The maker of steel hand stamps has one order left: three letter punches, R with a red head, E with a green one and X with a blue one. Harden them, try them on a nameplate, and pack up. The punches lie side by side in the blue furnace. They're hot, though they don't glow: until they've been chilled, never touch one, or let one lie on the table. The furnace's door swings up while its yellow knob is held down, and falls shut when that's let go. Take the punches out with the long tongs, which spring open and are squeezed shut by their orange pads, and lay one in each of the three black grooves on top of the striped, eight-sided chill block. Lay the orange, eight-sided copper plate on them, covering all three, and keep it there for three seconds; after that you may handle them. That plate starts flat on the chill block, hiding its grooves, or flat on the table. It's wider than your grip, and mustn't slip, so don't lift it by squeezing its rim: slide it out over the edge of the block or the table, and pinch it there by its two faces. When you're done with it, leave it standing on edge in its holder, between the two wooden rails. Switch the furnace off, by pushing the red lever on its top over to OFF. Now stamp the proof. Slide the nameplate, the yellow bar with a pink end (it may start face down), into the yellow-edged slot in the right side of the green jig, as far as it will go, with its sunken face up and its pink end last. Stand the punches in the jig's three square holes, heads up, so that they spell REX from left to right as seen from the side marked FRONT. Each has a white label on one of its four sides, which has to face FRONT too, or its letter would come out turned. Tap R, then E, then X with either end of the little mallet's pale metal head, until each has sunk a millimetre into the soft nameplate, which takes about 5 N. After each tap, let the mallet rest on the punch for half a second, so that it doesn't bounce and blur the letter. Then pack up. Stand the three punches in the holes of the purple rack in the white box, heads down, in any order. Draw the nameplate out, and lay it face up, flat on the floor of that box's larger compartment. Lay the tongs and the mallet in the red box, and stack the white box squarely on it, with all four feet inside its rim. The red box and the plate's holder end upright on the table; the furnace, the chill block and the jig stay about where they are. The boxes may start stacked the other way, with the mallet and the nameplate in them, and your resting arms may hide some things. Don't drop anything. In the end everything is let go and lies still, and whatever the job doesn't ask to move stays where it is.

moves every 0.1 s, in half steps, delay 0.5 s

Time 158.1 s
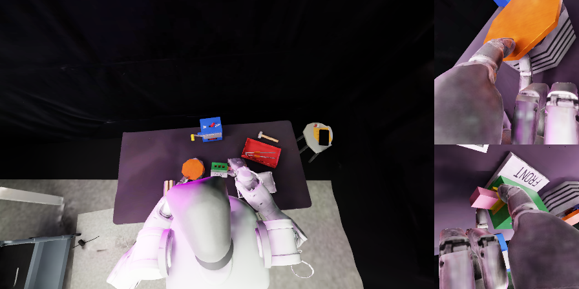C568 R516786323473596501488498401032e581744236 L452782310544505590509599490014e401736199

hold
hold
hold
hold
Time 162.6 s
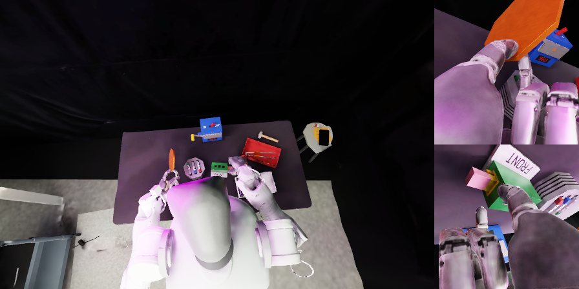C568 R516777323473596501488498401032e582743237 L437754316493488599595529510006e412736189

L492512484492498492497e495488486
L483524469483498486497e489476477
L476532453477496482497e485466468
L475536443472496479497e482456463
L474534436469496476497e478448462
L475530432469496474497e476442463
L481526434469496474497e477440468
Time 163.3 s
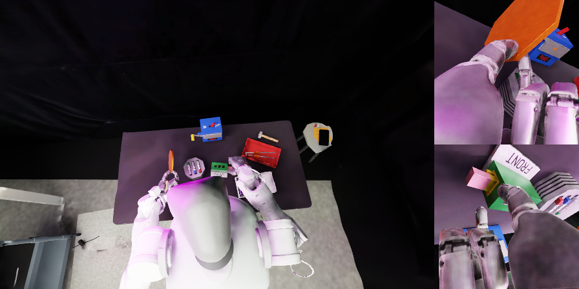C568 R516777323473596501488498401032e582743237 L436756313492493599596525510006e411734186

L484518439471496475497e477442474
L488512446475498476497e480446479
L492506455478498480497e483454486
L496502466485498486497e486464490
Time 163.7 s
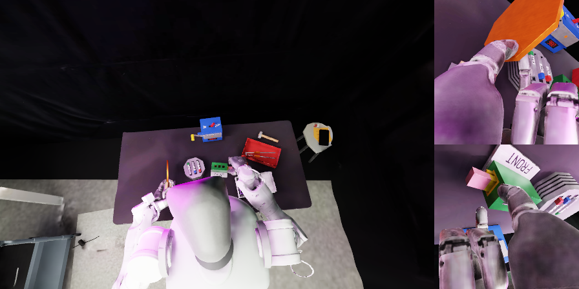C568 R516777323473596501488498401032e582743237 L430762301489515598599510510006e407724179

L498502481492500492497e491480496
L499500494e496494499
hold
hold
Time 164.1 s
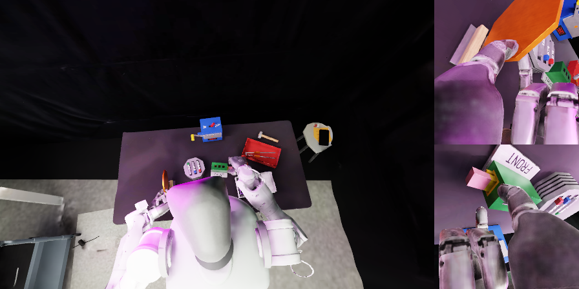C568 R516777323473596501488498401032e582743237 L427764289491536593599493512006e403713174

hold
hold
L500504498
L503506497502504499497
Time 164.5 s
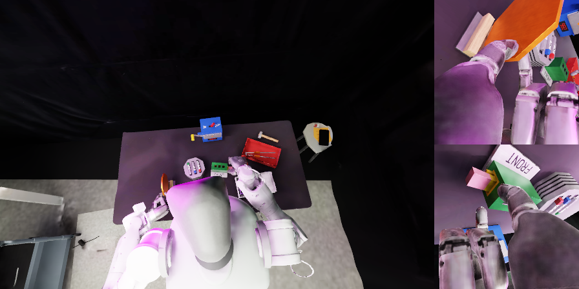C568 R516777323473596501488498401032e582743237 L426764286493542591598489513006e401709173

L503504495e465472516
L503504495502504500497e454462520
L503504497
L500506500
L500506500e475482517
L500504500e471478518
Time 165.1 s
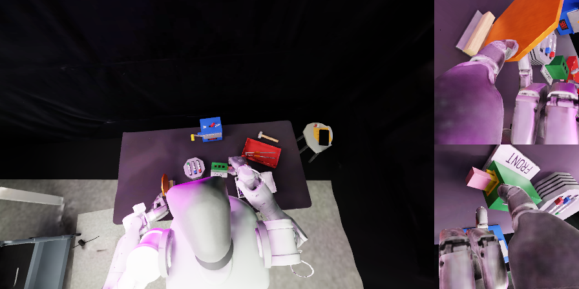C568 R516777323473596501488498401032e582743237 L426765285494541591599488512006e400708173

L502506499
L500506500
L500504502
L500506500e487492511
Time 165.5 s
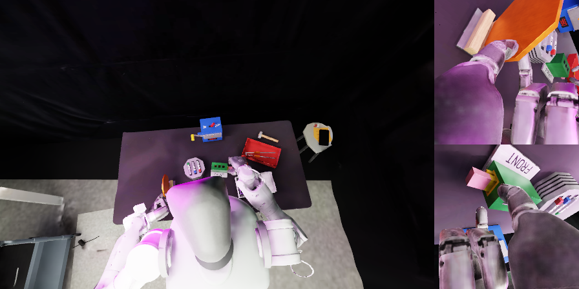C568 R516777323473596501488498401032e582743237 L426766285495541591599488510006e395704176

L500506500e485492513
L500508500
L500508500
hold
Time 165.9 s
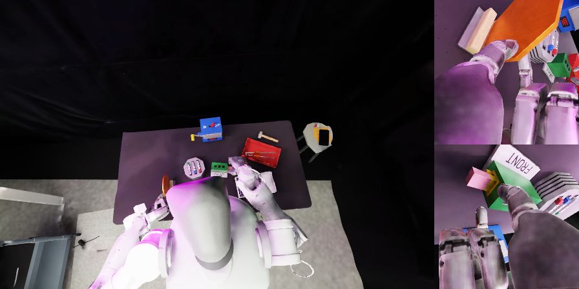C568 R516777323473596501488498401032e582743237 L427767285496541591599488510006e391702178

L502504500
L500506500
L500506500
L500506502
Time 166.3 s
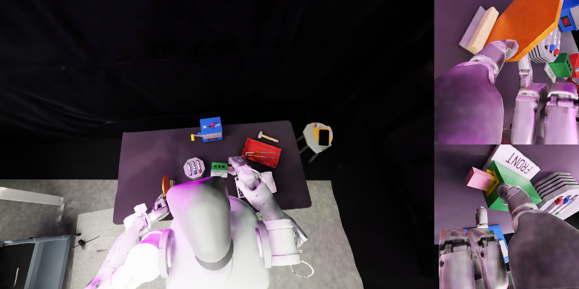C568 R516777323473596501488498401032e582743237 L426769285496541591599488510006e390701180

L500504502
L500504500
L500506500
L500506500
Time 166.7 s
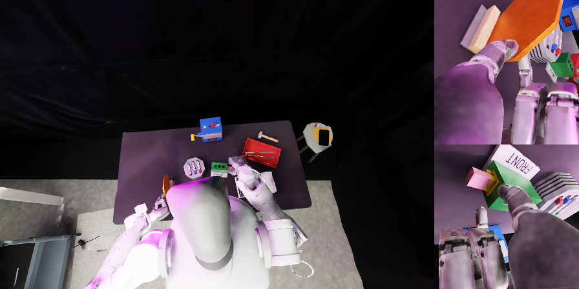C568 R516777323473596501488498401032e582743237 L427770285496541591599488510006e389701180

L500506500
L500504500
L501502502500500500523
L501500502500500500523
